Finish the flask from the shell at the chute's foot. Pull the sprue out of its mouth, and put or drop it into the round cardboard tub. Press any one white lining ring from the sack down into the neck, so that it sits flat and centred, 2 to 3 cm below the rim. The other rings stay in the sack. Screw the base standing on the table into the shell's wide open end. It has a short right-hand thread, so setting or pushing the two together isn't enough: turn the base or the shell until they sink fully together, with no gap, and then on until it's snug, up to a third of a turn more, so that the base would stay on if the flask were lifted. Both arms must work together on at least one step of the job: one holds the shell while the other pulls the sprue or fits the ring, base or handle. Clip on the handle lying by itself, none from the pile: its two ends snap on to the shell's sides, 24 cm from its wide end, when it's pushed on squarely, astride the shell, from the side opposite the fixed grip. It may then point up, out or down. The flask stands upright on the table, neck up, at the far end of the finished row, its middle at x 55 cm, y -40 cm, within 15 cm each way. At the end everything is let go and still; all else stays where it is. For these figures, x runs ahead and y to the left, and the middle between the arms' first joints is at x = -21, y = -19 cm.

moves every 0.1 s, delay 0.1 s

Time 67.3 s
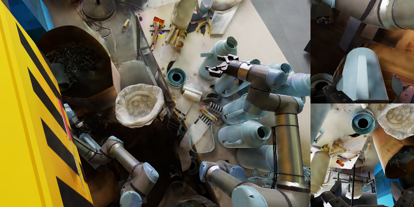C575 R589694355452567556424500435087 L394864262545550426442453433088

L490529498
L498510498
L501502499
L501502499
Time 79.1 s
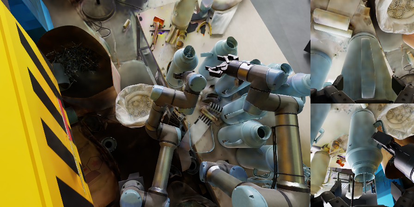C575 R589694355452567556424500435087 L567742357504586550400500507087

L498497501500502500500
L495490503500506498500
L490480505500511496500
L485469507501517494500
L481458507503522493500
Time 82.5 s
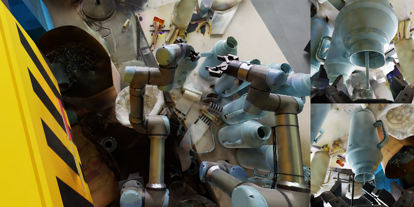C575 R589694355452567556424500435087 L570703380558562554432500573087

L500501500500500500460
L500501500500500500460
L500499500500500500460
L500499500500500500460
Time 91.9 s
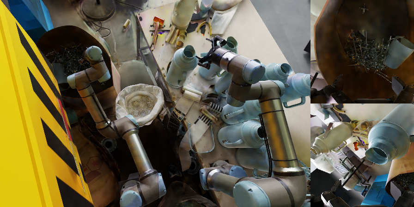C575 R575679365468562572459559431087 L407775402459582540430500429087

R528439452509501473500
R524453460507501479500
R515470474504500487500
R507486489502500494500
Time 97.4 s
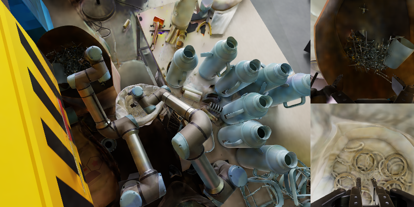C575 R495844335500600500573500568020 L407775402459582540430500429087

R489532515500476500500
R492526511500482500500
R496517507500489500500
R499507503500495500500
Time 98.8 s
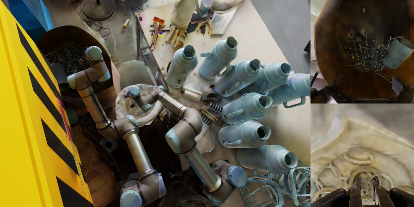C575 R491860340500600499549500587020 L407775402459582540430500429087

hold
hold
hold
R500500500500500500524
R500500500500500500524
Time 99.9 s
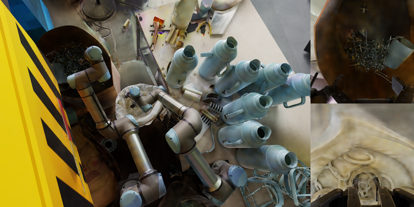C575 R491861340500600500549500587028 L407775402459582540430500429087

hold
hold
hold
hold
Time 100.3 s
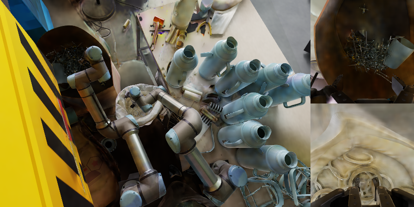C575 R491861340500600500549500587024 L407775402459582540430500429087

hold
hold
hold
R500501500
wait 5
R499501500500500500519
R499501499500500500519
R500501500500500500518
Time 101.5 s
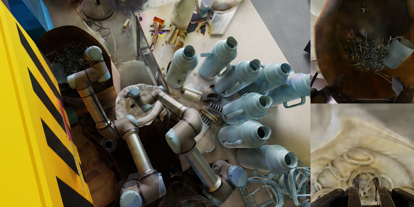C575 R491861340500600500549500587026 L407775402459582540430500429087

R500500500500500500516
R500500500500500500516
R501495499500500500516
R500495500500500500516
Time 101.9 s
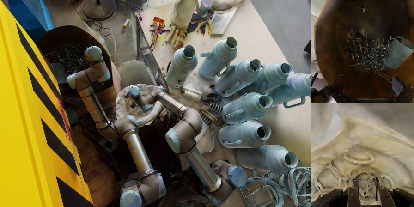C575 R491861340500600500549500587027 L407775402459582540430500429087

R500495500500500500516
R499489503501501500516
R500468505501504499516
R503436508502508497516
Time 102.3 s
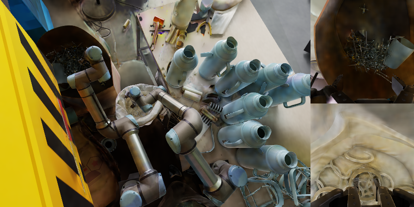C575 R491859340500600499549500587027 L407775402459582540430500429087

R508404507503511496516
R514377504505514495516
R523357497506517495516
R533343487507519494516
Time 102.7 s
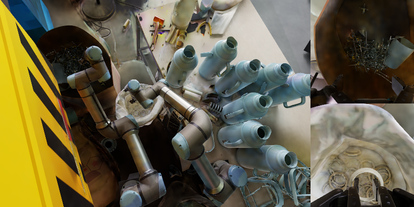C575 R495823342506600503561494579027 L407775402459582540430500429087

R524397489505513497516
R530395481505513496516
R541383470505516496516
R537395474505513496516
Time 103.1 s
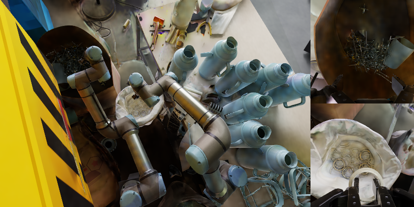C575 R506780336513599508575486565027 L407775402459582540430500429087

R541403468506513497516
R551400459507514496516
R544411463506512498516
R543424462505511498516
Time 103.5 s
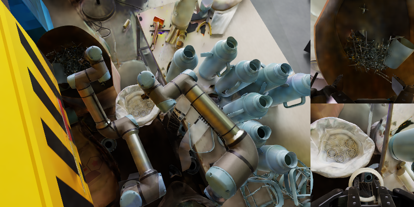C575 R523740323519597512584477549027 L407775402459582540430500429087

R547428458505511498516
R560413448507514497516
R547438458506510498516
R529463473504506499516
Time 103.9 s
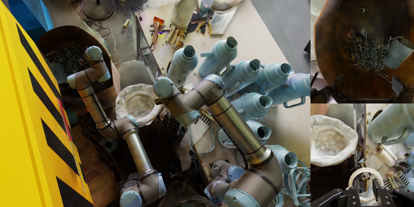C575 R541714308524596516590472534027 L407775402459582540430500429087

R513484488502503500516
R503495497501501500516
R501499500500500500516
R501499500500500500516
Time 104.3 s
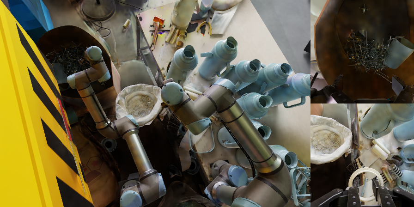C575 R546708303525595517591471530027 L407775402459582540430500429087

R501499500500500500516
R500499500500500500516
R500499500500500500516
R500499500500500500516
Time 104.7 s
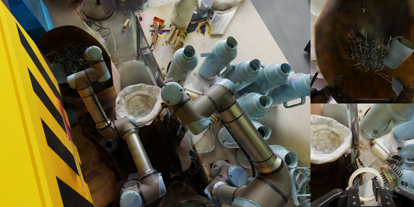C575 R546708303525595517591471530027 L407775402459582540430500429087

R500500500500500500516
R500500500500500500516
R500499506500501500516
R499497522499503502516
R500494546498507505516
R503494569497510508516
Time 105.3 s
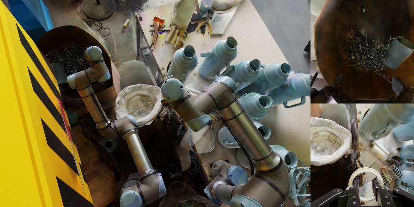C575 R546707308524596516592473528027 L407775402459582540430500429087

R510495586497513510516
R518497597497514511516
R528500602497514512516
R537503600498514512516
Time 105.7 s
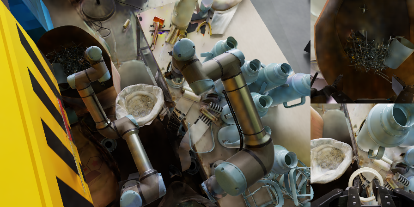C575 R550704340513599509598486513027 L407775402459582540430500429087

R543506591499513511516
R543507577500511509516
R537508558500508507516
R525506536500505505516
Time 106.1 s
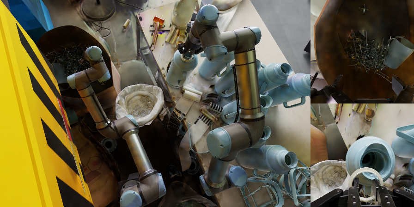C575 R564706372501600507600499498027 L407775402459582540430500429087

R511503515500503502516
R503501504500501501516
R500501500500500500516
R500501500499500500516
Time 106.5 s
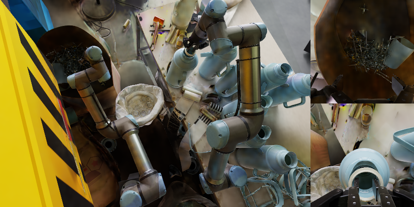C575 R568707378498600507600502494027 L407775402459582540430500429087

R500500500500500500516
R500500500500500500516
R500502500500500500516
R500498499500500500516
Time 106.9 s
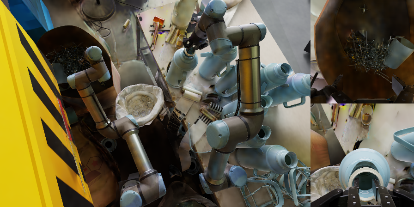C575 R568707378498600507600502494027 L407775402459582540430500429087

R500500500500500500516
R500501500500500500516
R500501500500500500516
R500500500500500500516
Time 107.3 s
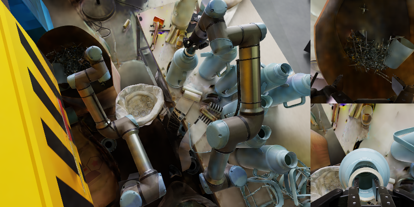C575 R569707378498600507600502494027 L407775402459582540430500429087

R500499500500500500516
R500499500500500500516
R500500500500500500516
R500501500500500500516
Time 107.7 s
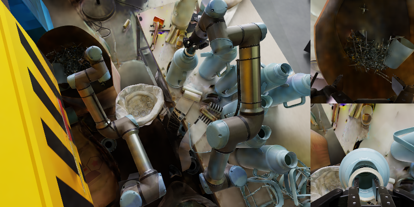C575 R569707378498600507600502494027 L407775402459582540430500429087

R500501500500500500516
R500500500500500500516
R500499500500500500516
R500499500500500500516
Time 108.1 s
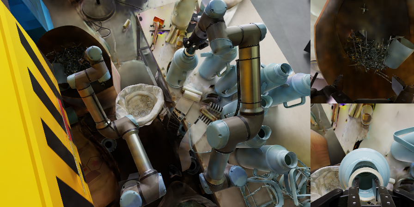C575 R569707378498600507600502494027 L407775402459582540430500429087

R500500500500500500516
R500501500500500500516
R500501500500500500516
R500500500500500500516
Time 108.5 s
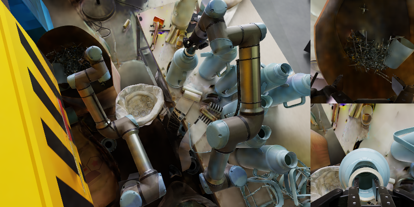C575 R569707378498600507600502494027 L407775402459582540430500429087

R500499500500500500516
R500499500500500500516
R500500500500500500516
R500501500500500500516
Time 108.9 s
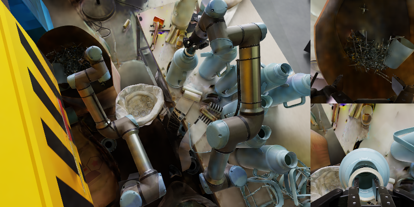C575 R569707378498600507600502494027 L407775402459582540430500429087

R500501500500500500516
R500500500500500500516
R500499500500500500516
R500499500500500500516
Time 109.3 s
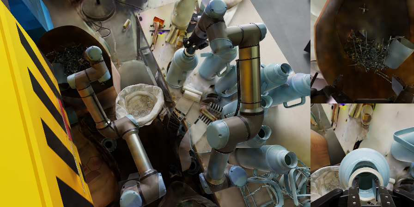C575 R569707378498600507600502494027 L407775402459582540430500429087

R500500500500500500516
R500501500500500500516
R500501500500500500516
R500500500500500500516
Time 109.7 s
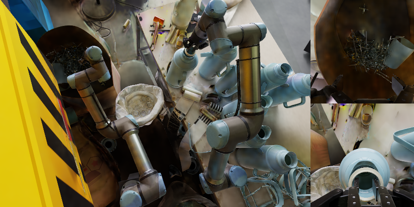C575 R569707378498600507600502494027 L407775402459582540430500429087

R500499500500500500516
R500499500500500500516
R500500500500500500516
R500501500500500500516
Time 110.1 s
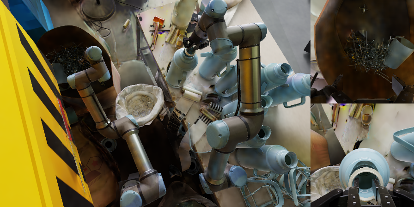C575 R569707378498600507600502494027 L407775402459582540430500429087

R500501500500500500516
R500500500500500500516
R500499500500500500516
R500499500500500500516
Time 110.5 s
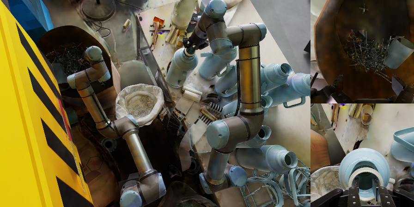C575 R569707378498600507600502494027 L407775402459582540430500429087

R500500500500500500516
R500501500500500500516
R500501500500500500516
R500500500500500500516
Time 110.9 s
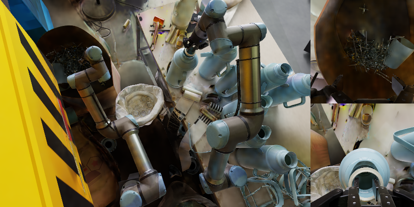C575 R569707378498600507600502494027 L407775402459582540430500429087

R500499500500500500516
R500499500500500500516
R500500500500500500516
R500501500500500500516
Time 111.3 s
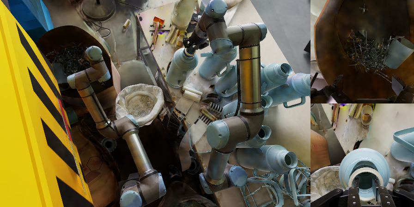C575 R569707378498600507600502494027 L407775402459582540430500429087

R500501500500500500516
R500500500500500500516
R500499500500500500516
R500499500500500500516
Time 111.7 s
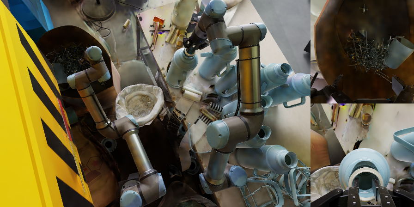C575 R569707378498600507600502494027 L407775402459582540430500429087

R500500500500500500516
R500501500500500500516
R500501500500500500516
R500500500500500500516
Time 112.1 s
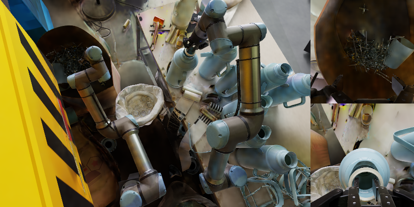C575 R569707378498600507600502494027 L407775402459582540430500429087

R500499500500500500516
R500499500500500500516
R500500500500500500516
R500501500500500500516
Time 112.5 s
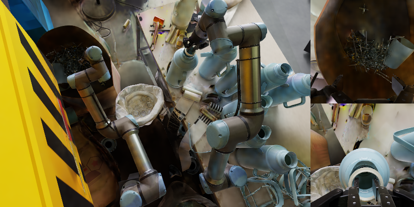C575 R569707378498600507600502494027 L407775402459582540430500429087

R500501500500500500516
R500500500500500500516
R500499500500500500516
R500499500500500500516
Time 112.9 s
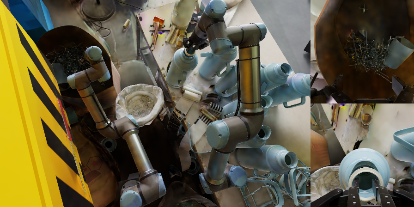C575 R569707378498600507600502494027 L407775402459582540430500429087

R500500500500500500516
R500501500500500500516
R500501500500500500516
R500500500500500500516
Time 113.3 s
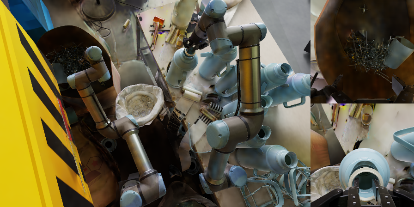C575 R569707378498600507600502494027 L407775402459582540430500429087

R500499500500500500516
R500499500500500500516
R500500500500500500516
R500501500500500500516
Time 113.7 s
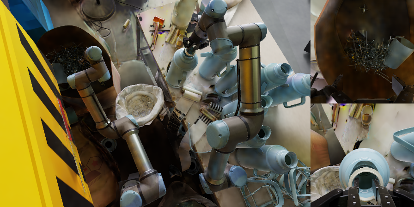C575 R569707378498600507600502494027 L407775402459582540430500429087

R500501500500500500516
R500500500500500500516
R500499500500500500516
R500499500500500500516
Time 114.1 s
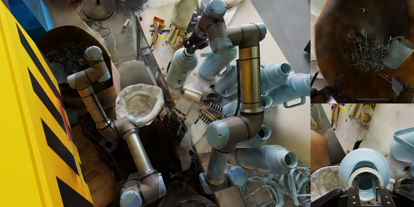C575 R569707378498600507600502494027 L407775402459582540430500429087

R500500500500500500516
R500501500500500500516
R500501500500500500516
R500500500500500500516
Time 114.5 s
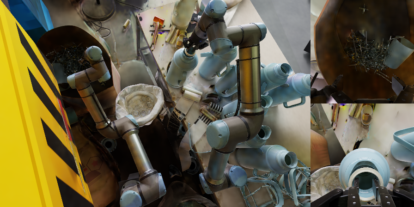C575 R569707378498600507600502494027 L407775402459582540430500429087

R500499500500500500516
R500499500500500500516
R500500500500500500516
R500501500500500500516
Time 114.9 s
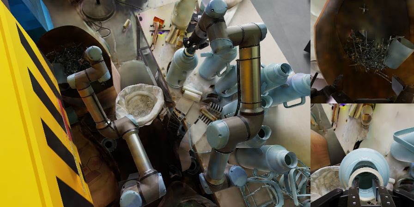C575 R569707378498600507600502494027 L407775402459582540430500429087

R500501500500500500516
R500500500500500500516
R500499500500500500516
R500499500500500500516
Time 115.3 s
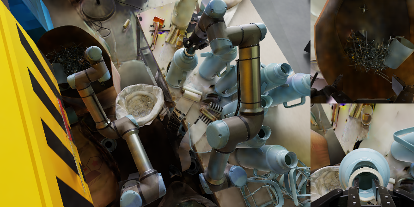C575 R569707378498600507600502494027 L407775402459582540430500429087

R500500500500500500516
R500501500500500500516
R500501500500500500516
R500500500500500500516
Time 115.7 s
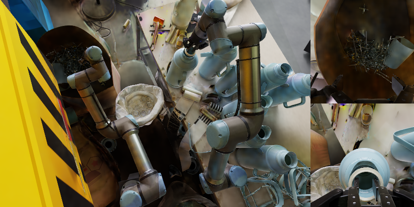C575 R569707378498600507600502494027 L407775402459582540430500429087

R500499500500500500516
R500499500500500500516
R500500500500500500516
R500501500500500500516
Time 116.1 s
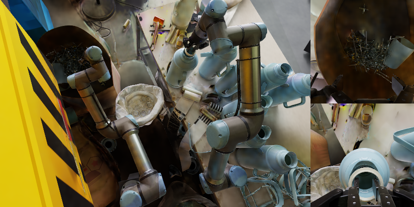C575 R569707378498600507600502494027 L407775402459582540430500429087

R500501500500500500516
R500500500500500500516
R500499500500500500516
R500499500500500500516
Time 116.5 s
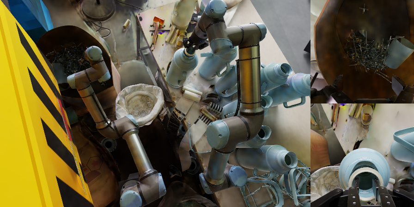C575 R569707378498600507600502494027 L407775402459582540430500429087

R500500500500500500516
R500501500500500500516
R500501500500500500516
R500500500500500500516
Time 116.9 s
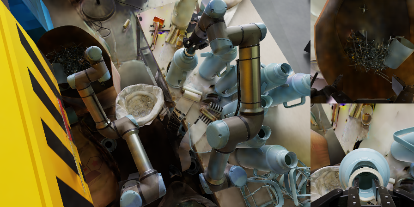C575 R569707378498600507600502494027 L407775402459582540430500429087

R500499500500500500516
R500499500500500500516
R500500500500500500516
R500501500500500500516
R500501500500500500516
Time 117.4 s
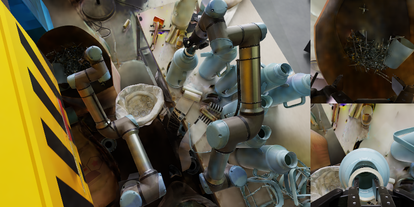C575 R569707378498600507600502494027 L407775402459582540430500429087

R500499500500500500516
R500499500500500500516
R500499500500500500516
R500502500500500500516
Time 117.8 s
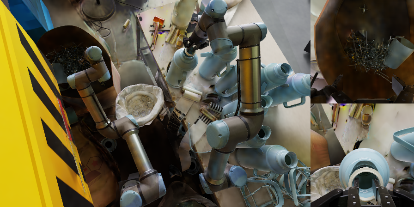C575 R569707378498600507600502494027 L407775402459582540430500429087

R500501500500500500516
R500500500500500500516
R500498500500500500516
R499513501498500499516
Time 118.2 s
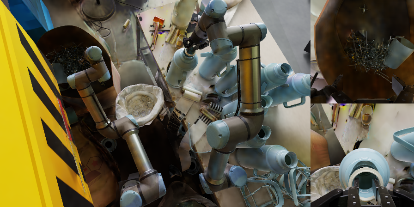C575 R569707378498600507600502494027 L407775402459582540430500429087

R499537501494500499516
R498546500493500498516
R499531499495500499516
R500510500498500500516
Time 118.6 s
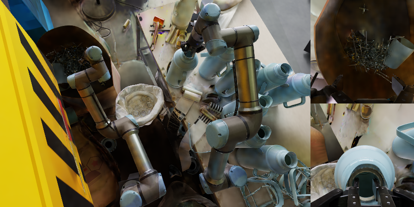C575 R568718378500600501600500494027 L407775402459582540430500429087

R500501500499500500516
R500501500499500500516
R500501500500500500516
R500501500500500500516
